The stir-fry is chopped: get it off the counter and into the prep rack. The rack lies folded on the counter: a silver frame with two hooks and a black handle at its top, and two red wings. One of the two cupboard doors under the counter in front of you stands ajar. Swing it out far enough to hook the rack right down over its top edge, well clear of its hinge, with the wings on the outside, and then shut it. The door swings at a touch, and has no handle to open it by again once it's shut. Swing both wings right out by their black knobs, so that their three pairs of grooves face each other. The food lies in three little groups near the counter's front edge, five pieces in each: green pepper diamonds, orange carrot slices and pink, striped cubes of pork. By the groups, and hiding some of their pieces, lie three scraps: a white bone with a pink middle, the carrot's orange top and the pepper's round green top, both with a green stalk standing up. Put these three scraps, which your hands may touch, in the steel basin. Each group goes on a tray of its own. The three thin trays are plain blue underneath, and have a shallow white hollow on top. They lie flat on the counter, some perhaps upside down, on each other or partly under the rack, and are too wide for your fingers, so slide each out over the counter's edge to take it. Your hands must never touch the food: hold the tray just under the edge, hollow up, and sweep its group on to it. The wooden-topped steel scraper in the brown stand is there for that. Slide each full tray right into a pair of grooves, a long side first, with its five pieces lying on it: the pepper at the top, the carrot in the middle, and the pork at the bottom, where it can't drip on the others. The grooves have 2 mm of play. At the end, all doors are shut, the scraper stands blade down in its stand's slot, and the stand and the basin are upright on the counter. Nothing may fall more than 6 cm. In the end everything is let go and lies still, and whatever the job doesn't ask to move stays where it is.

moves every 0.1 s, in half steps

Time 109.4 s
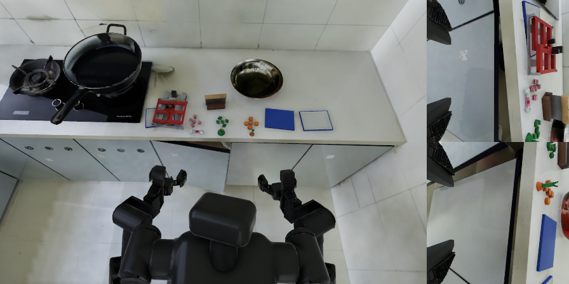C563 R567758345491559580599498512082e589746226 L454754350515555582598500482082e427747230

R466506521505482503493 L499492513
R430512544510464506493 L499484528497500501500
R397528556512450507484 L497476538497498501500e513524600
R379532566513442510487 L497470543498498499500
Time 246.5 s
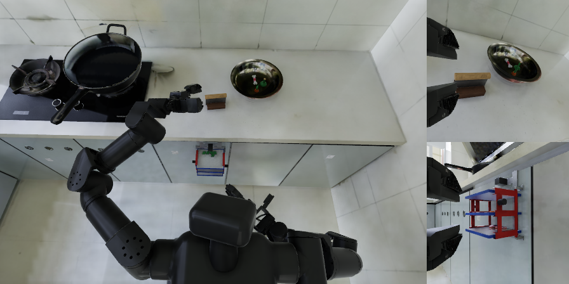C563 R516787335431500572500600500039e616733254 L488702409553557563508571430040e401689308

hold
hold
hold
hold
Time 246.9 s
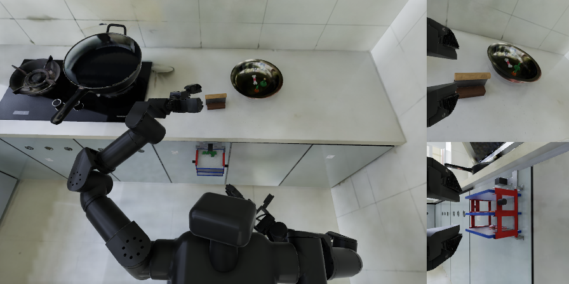C563 R516787335431500572500600500039e616733254 L488702409553557563508571430040e401689308

done
